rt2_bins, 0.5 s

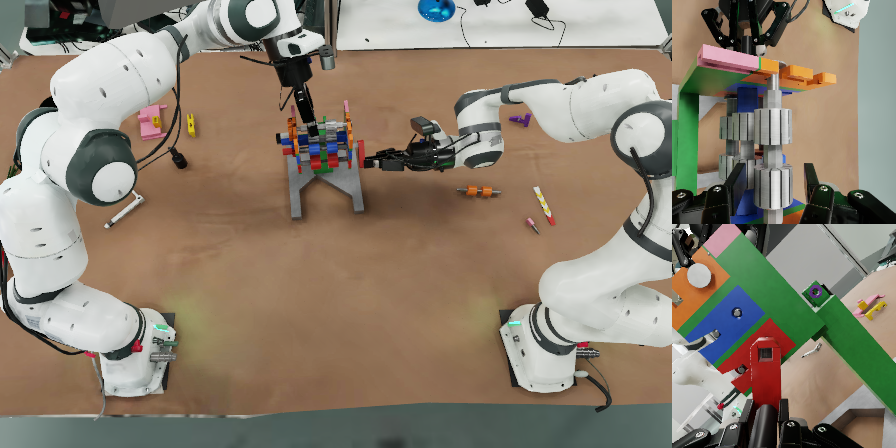R 412 -84 199, -11 99 -1, 74 8 -67, 23. L 431 53 326, -55 -29 -78, -80 -7 59, 47. Camera -177 3 1172, 39 0 -92, -1 -100 0

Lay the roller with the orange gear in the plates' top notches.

0 128 133 128 128 128 128 254 128 128 128 128 128 128 112
